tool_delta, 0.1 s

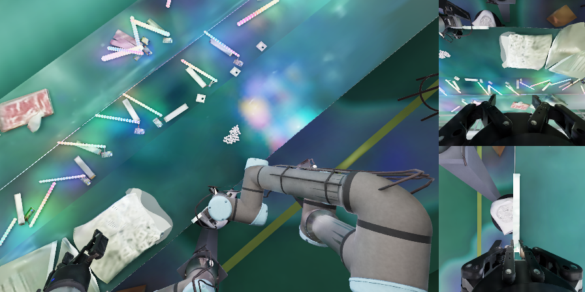R 10 1043 -113, 3 100 2, -65 0 76, 15. L -359 623 -187, -31 87 37, -78 -1 -62, 88. Camera 1059, 0 99 12, 100 0 0

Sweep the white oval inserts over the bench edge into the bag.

R500519499500500500485
